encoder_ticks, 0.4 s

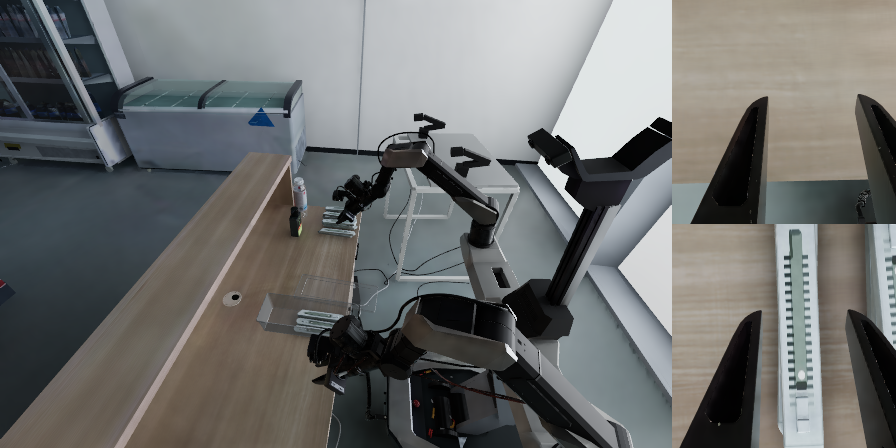R joints -16 141 -71 -28 9 -8, 514 -461 84, 65 -5 -75, -7 -100 0, 31. L joints -18 133 -64 -31 12 -9, 500 204 136, 71 -4 -70, -6 -100 0, 33. Camera 422 538 864, 8 -78 -62, -99 -11 0
1869,3649,1235,1729,2145,1958,31,1840,3560,1318,1698,2183,1946,33

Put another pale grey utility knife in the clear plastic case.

1857,3723,1306,1595,2165,1944,32,1840,3560,1318,1698,2183,1946,34
